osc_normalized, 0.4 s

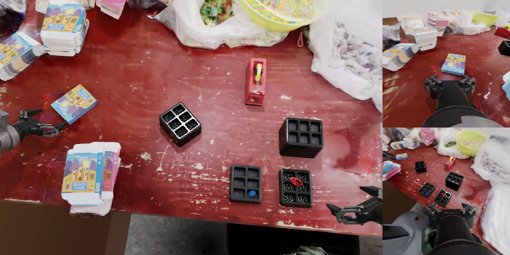R 363 -353 165, 49 29 -82, 50 -87 -1, 101. L 592 507 9, 71 -29 -64, -38 -92 0, 102. Camera 101 5 1010, 44 4 -90, 10 -100 0

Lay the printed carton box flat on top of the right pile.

[0.000, 0.000, 0.000, 0.000, 0.000, 0.000, -1.00, 0.125, -0.178, 0.071, -0.003, 0.001, -0.002, -1.00]
